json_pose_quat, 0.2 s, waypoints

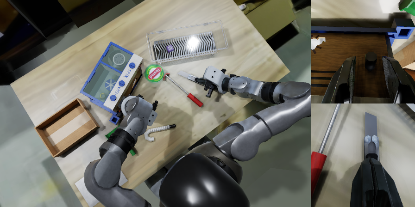R 164 -285 24, 71 20 -68, 28 -96 1, 0. L 302 -32 93, 42 7 -90, -21 98 -2, 31. Camera 149 -13 835, 10 -12 -99, -76 -65 0
{"right": {"position": [0.164, -0.285, 0.024], "rotation": [0.052, -0.906, -0.134, -0.397], "gripper": 0.000}, "left": {"position": [0.302, -0.032, 0.093], "rotation": [0.220, -0.104, 0.970, 0.011], "gripper": 0.031}}

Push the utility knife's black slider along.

{"right": {"position": [0.137, -0.294, 0.043], "rotation": [0.050, -0.917, -0.126, -0.376]}, "left": {"rotation": [0.220, -0.104, 0.970, 0.012], "gripper": 0.032}}
